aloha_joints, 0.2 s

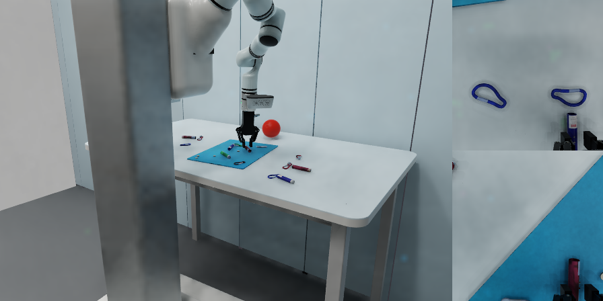R joints 73 117 -144 -37 -109 -60 -1, 347 -29 30, 5 5 -100, -76 65 0, 22. L joints -11 -78 140 105 137 64 -139, 168 290 28, 0 0 -100, -100 3 0, 22. Camera -765 -737 390, 78 57 -28, 59 -81 -1
[-0.186, -1.367, 2.436, 1.836, 2.389, 1.125, -2.421, 0.35, 1.279, 2.042, -2.508, -0.639, -1.900, -1.054, -0.009, 0.35]

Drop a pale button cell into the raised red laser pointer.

[-0.190, -1.328, 2.416, 1.894, 2.364, 1.158, -2.436, 0.35, 1.258, 2.057, -2.516, -0.618, -1.906, -1.029, -0.025, 0.36]
